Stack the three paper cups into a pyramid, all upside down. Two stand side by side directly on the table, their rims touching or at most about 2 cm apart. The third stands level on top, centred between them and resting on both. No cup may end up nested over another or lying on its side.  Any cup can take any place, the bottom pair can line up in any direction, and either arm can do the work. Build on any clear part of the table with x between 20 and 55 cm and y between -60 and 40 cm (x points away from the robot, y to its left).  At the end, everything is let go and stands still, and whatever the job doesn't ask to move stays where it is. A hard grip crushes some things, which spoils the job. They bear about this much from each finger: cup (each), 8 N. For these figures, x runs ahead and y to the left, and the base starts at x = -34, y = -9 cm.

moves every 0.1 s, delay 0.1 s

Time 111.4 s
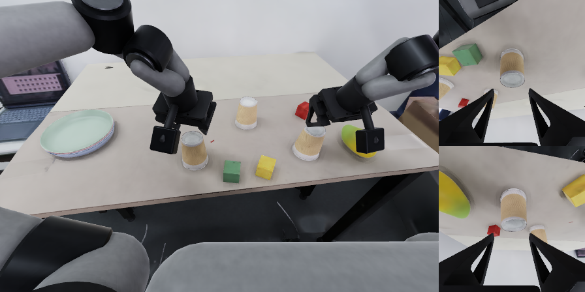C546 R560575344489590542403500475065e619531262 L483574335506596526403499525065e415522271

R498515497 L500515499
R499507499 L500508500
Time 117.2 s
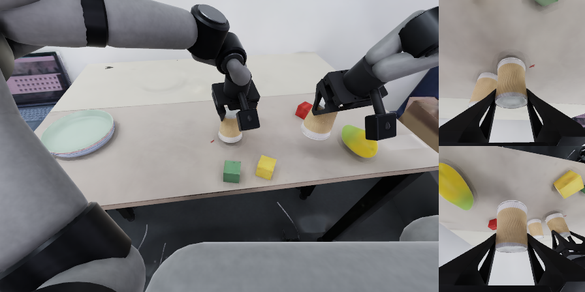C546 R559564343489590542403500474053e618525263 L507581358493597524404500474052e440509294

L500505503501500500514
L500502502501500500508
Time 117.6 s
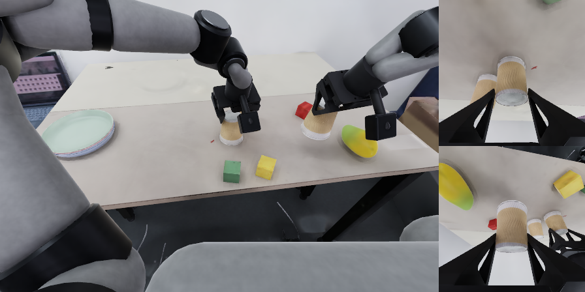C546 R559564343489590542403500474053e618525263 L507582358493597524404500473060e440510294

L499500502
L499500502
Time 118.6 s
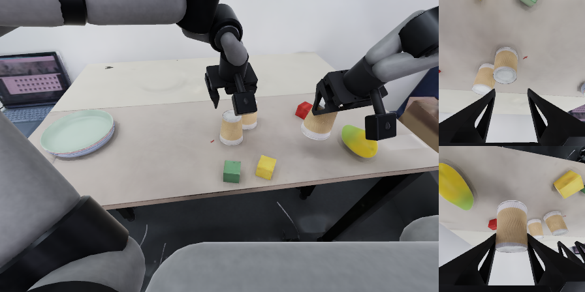C546 R558563343489591541403500474053e618523264 L502567358493597525404500473072e435506288

R482484510 L466494486500500500517e470514480
R476485513 L467497487
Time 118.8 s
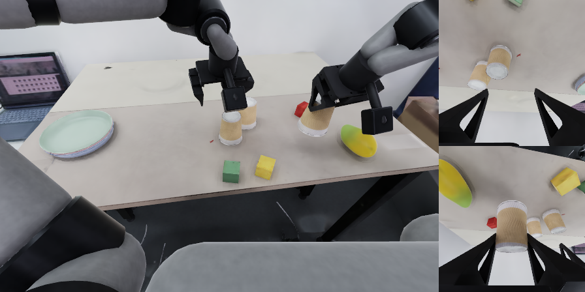C546 R556561344489591541403501474053e616520265 L497566356493596526404500474088e431507286

R471486515 L466499487
R468485516 L463501487
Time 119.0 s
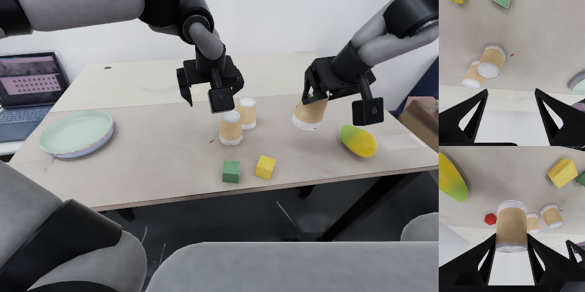C546 R550557348490590541403501474053e613514270 L489565352494596526403501474089e425510280

R480491510 L477500493
R478495510 L478500492
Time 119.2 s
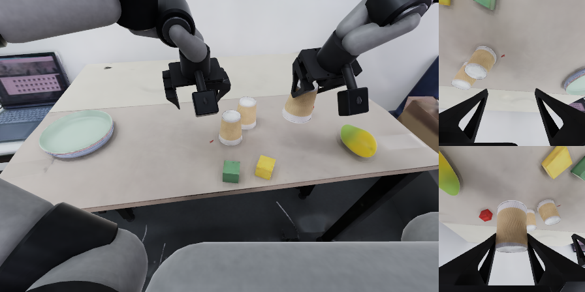C546 R545555350491591541403502474053e609510273 L483564351495596527404502473089e421513277

R471496514 L471501489
R465497517 L464501487
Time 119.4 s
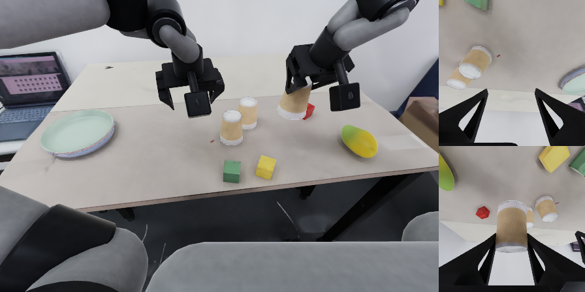C546 R541555353490590541403501475053e605506276 L478565349494596526403501474089e418516274

R477498510 L477499493e489506485
R476500510 L478501492e490505486
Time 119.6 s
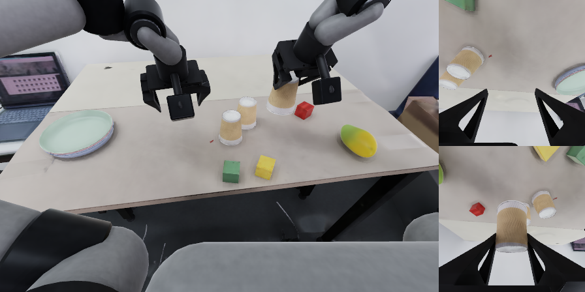C546 R535555355491591541403502474053e601503279 L472566347494597525404502472089e415518270

R470501514 L472498490
R466501516e474494522 L470495489
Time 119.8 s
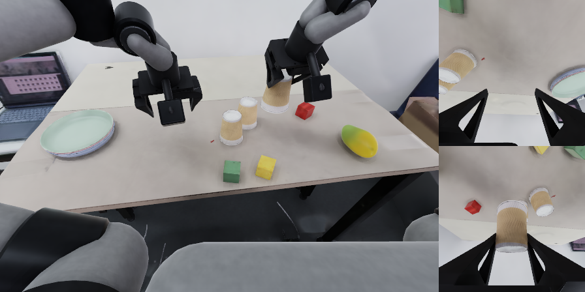C546 R532554358490590542403501475053e599502281 L469567346493597524404500474089e413520268

R476503509e483499516 L477498493
R482504509 L491500496
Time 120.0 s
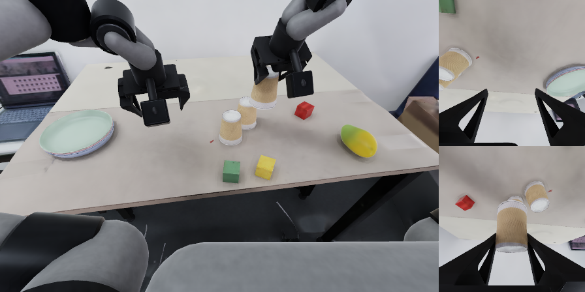C546 R526554360490590542403501474053e594500285 L463565344494596526404501473089e411523264

R483503509 L497500498
R483503508 L499500498
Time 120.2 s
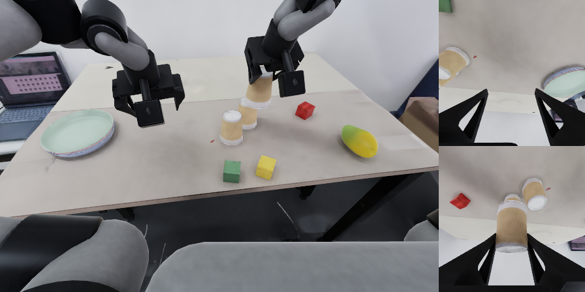C546 R522555363491590542403502475053e590500288 L462565344495596526404502473089e410525263

R485503506 L499500498e500493500
R487502505 L499500498e500492500
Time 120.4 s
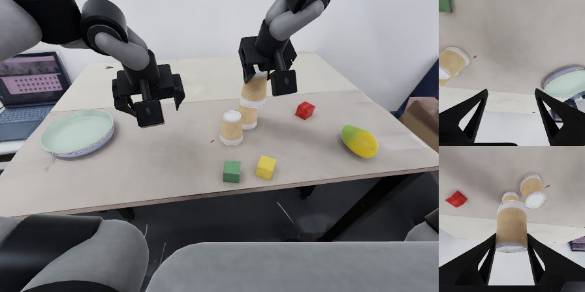C546 R520555364491590542403502474053e588499289 L461566343494597525404501473089e410524263

R489501504 L501497500
R491500503e497507507 L501497501
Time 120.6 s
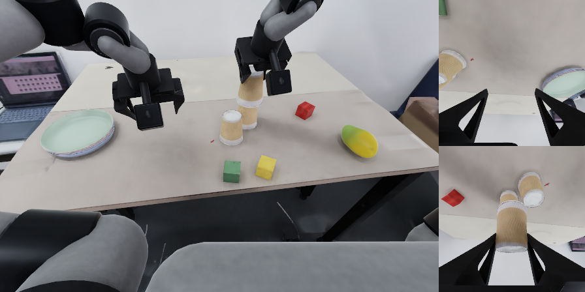C546 R518556365491590542403502474053e586499290 L461566343493597525404499473089e410523263

R492500503e498508507
R493502503
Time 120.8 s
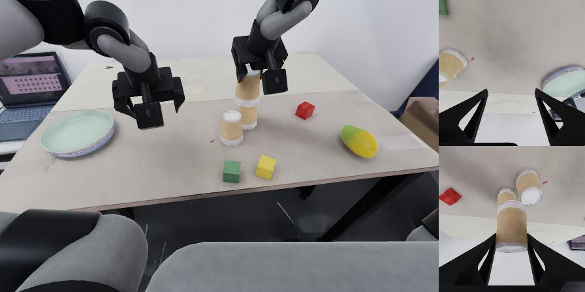C546 R516555366489590542403501474053e586500291 L462566343493597525404500473089e410523263

R493502502
R493501502
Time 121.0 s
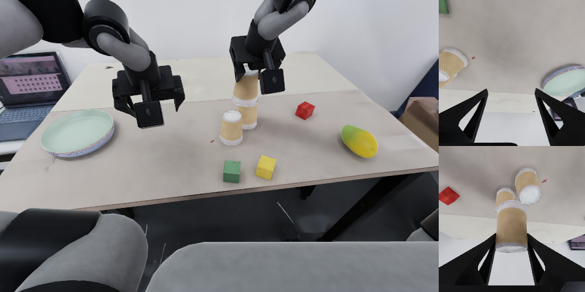C546 R515556366490590542403501474053e585501292 L462565344493596526404500473089e410523263

R496500502
R498500501
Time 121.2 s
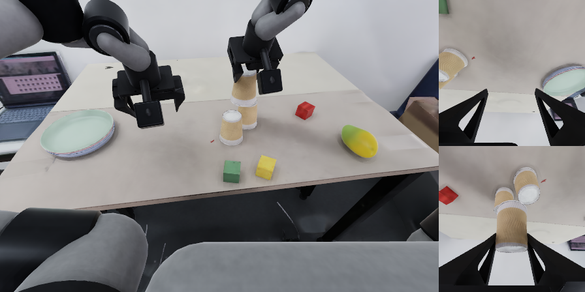C546 R515556366490590542403501474053e584501292 L462566343493596525404500473089e410522263

Re502505502 Le500494500
Re502505502 Le500494500
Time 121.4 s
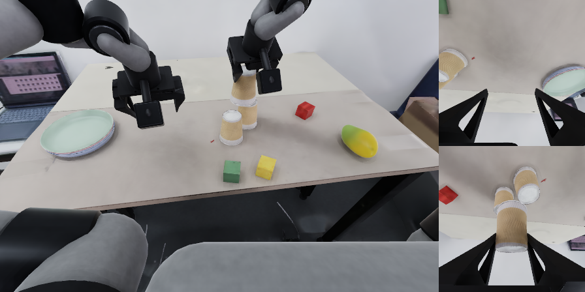C546 R515556366490590542403501474053e584501293 L462566343493597525404500474089e410522263

L501497500
L501497500
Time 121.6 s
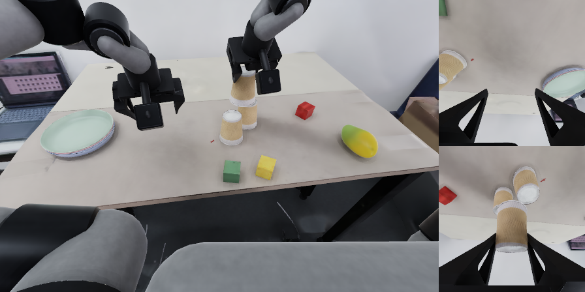C546 R514556366490590541403501474053e584502293 L462566343493597525403499474089e410521263

hold
hold
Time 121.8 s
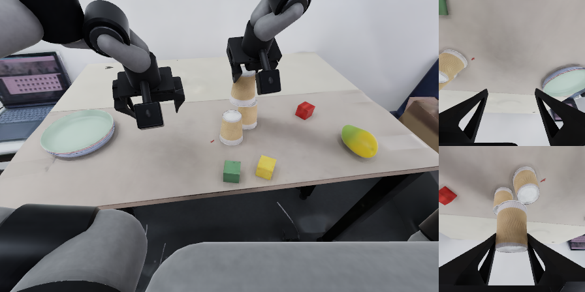C546 R514556366490590541403501474053e584502293 L462566343493597525404500474089e410521263

hold
hold
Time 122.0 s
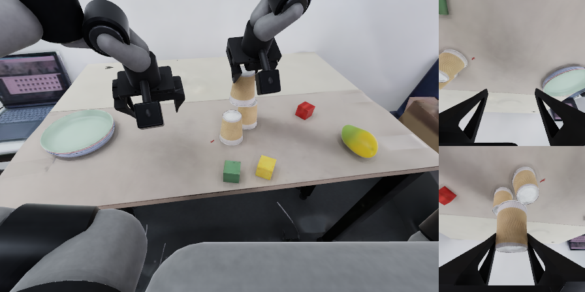C546 R514556366489590541403500474053e584502293 L462566343493596526404500474089e410521263

hold
hold
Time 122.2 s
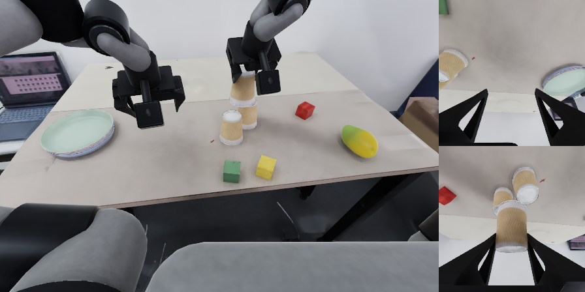C546 R514556366489590541403500474053e584502293 L462566343493596525404499474089e410521263

hold
hold
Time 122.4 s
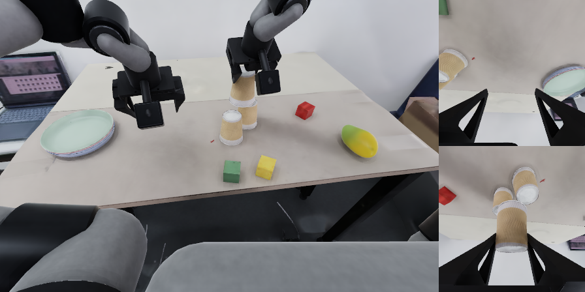C546 R514556366489590541403500474053e584502293 L462566343493596525404499474089e410521263

hold
R499504499
R498508498
R499509498
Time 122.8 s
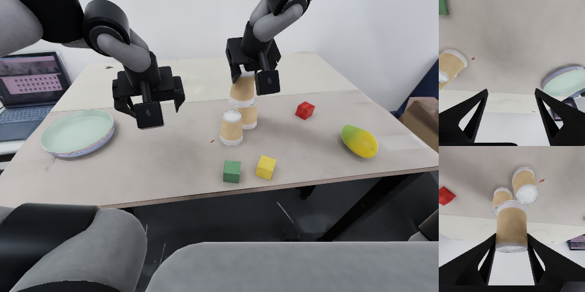C546 R514557366489590542403500475053e584502293 L462566343493596525404499474089e410521263

R500508497
R500506498
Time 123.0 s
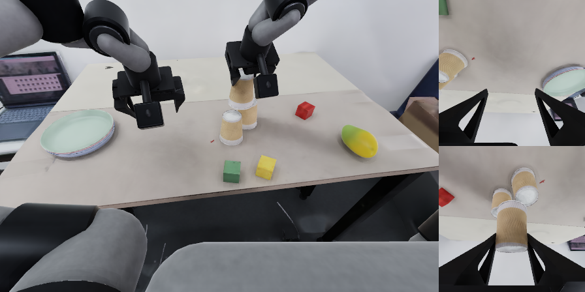C546 R513559366489590541403500474053e585503293 L462566343493596525404499474089e410521263

R500505499
R500506499e503508502
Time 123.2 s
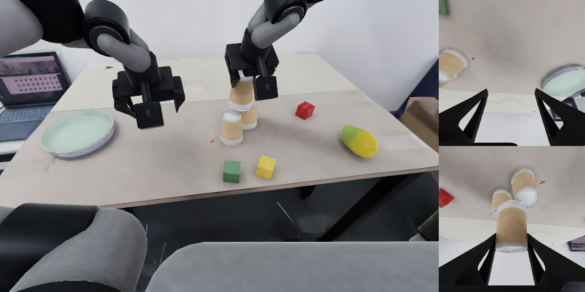C546 R513560366489590541403500474053e585504294 L462566343493596525404500474089e410521263

R500507499e504509502
R501507499
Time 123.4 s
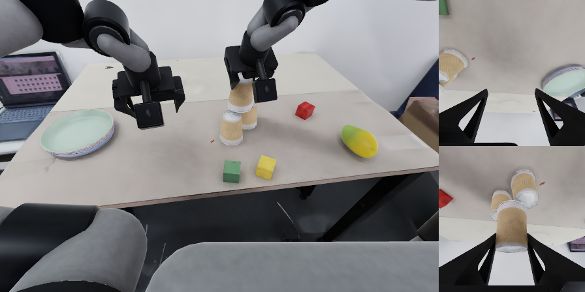C546 R513561365489590541404500474053e585505294 L462566343493596525404500474089e410521263

R502503500
hold
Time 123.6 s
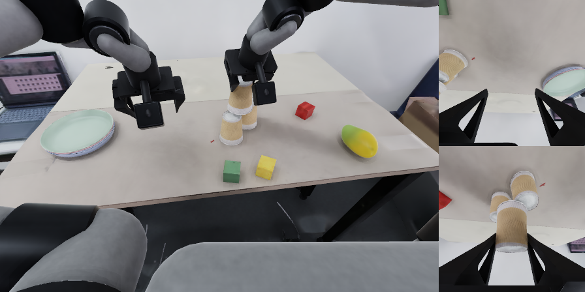C546 R513562365489590541403500474053e586506294 L462566343493596525404500474089e410521263

hold
hold
R501500500500500500517
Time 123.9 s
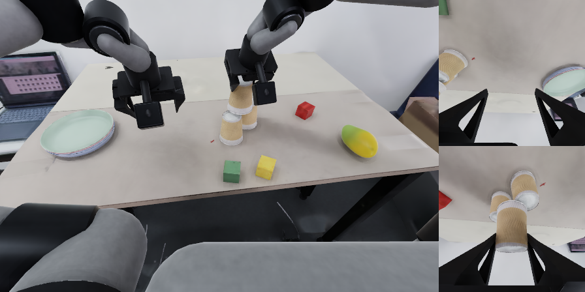C546 R513562365489590541403500474053e586506294 L462566343493596525404500474089e410521263

R501500500500500500517
R501500500500500500510
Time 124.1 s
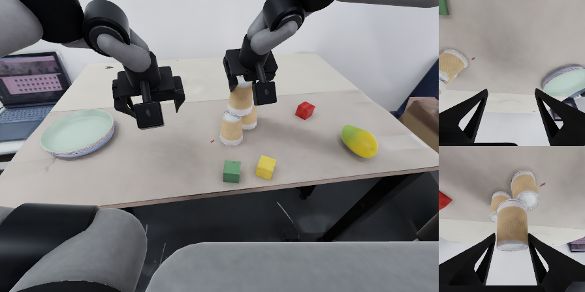C546 R513562365489590541403500474068e586506294 L462566343493596525404500474089e410521263

hold
hold
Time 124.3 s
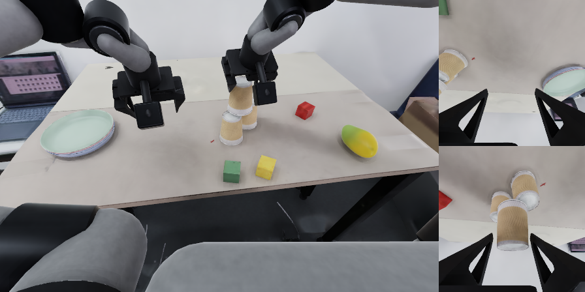C546 R513562365489590541403500474069e586506294 L462566343493596525404500474089e410521263

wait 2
R500486500500500500521
R500473500500500500521
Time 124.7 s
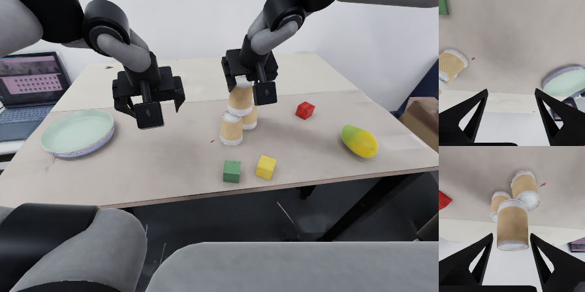C546 R513562365489591541403500474073e586506294 L462566343493596525404500474089e410521263

R506459497500500500512
R513453495
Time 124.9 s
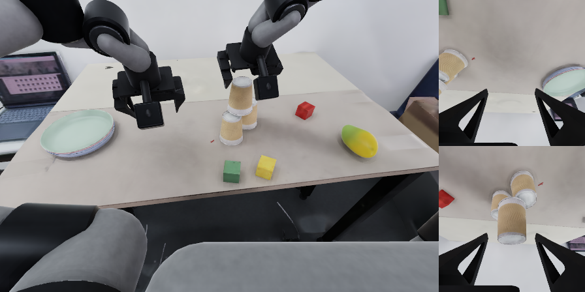C546 R513554364489591541404500474089e586503292 L462566343493596525404500474089e410521263

R520461493
R522468493
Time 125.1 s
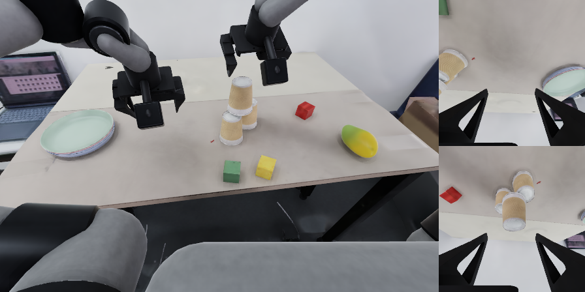C546 R516548363489591541404500474089e586500290 L462566343493596525404500474089e410521263

R513484495
R504493498
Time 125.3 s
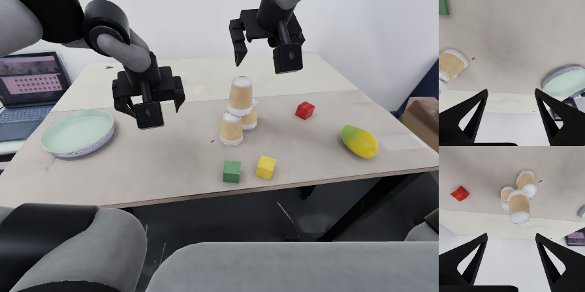C546 R521541362489590542403499475089e589499288 L462566343493596525404500474089e410521263

hold
hold
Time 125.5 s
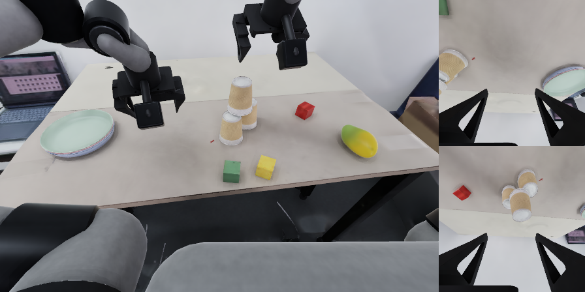C546 R521541362488590542403499475089e589499287 L462566343493596525404500474089e410521263

hold
hold
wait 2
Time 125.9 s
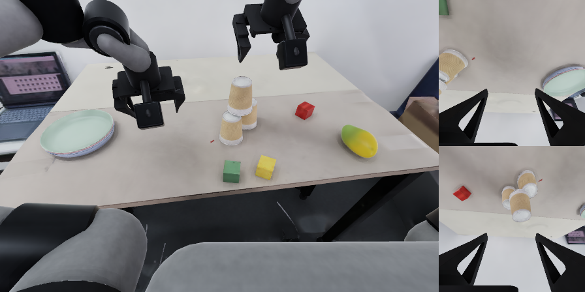C546 R521541362488590542403499475089e589499287 L462566343493596525404500474089e410521263

hold
hold
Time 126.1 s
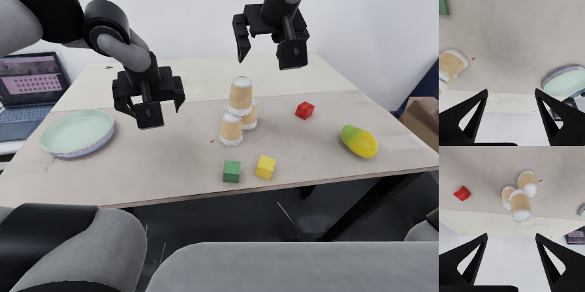C546 R521541362489590542403499475089e589499287 L462566343493596525404500474089e410521263

hold
hold
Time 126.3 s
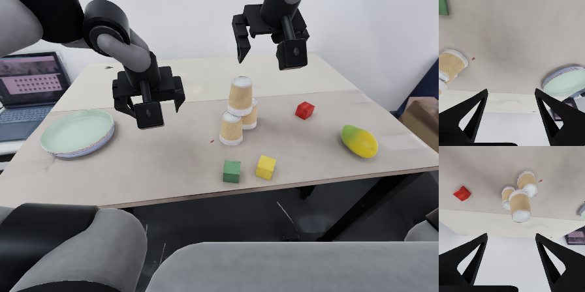C546 R521542362489590541403500474089e589499287 L462566343493596525404500474089e410521263

hold
hold
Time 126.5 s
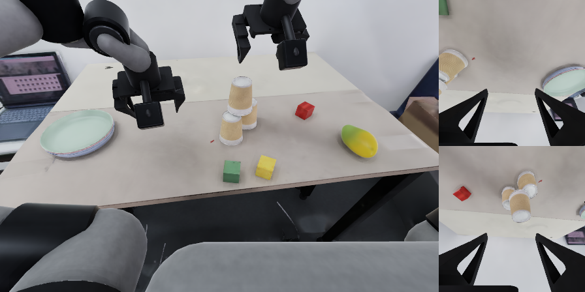C546 R521542362489590541403500474089e589499287 L462566343493596525404500474089e410521263

hold
hold
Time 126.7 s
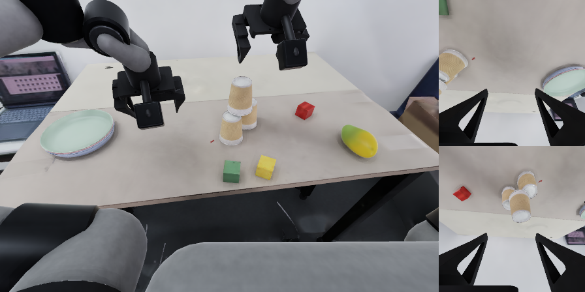C546 R521542362489590541403500474089e589499287 L462566343493596525404500474089e410521263

done
